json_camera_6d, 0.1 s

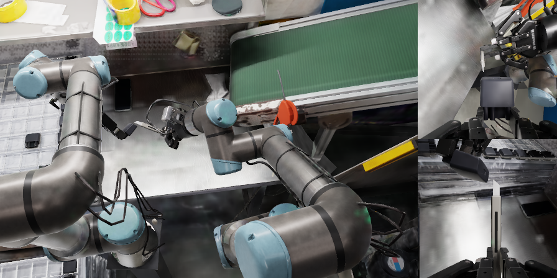R -138 -21 1177, -57 15 81, 20 -93 31, 12. L -268 -13 1101, 68 63 37, 42 7 -90, 36. Camera 1190, 0 -52 -85
{"right": {"position": [-0.138, -0.021, 1.177], "rotation": [-0.796, -0.341, -0.500, 0.202, -0.928, 0.312], "gripper": 0.012}, "left": {"position": [-0.268, -0.013, 1.101], "rotation": [0.599, -0.770, 0.219, 0.421, 0.070, -0.904], "gripper": 0.036}}

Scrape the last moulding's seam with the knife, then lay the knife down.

{"right": {"position": [-0.141, -0.020, 1.179], "rotation": [-0.797, -0.341, -0.499, 0.202, -0.928, 0.313], "gripper": 0.000}, "left": {"position": [-0.268, -0.013, 1.101], "rotation": [0.599, -0.770, 0.219, 0.421, 0.070, -0.904], "gripper": 0.000}}
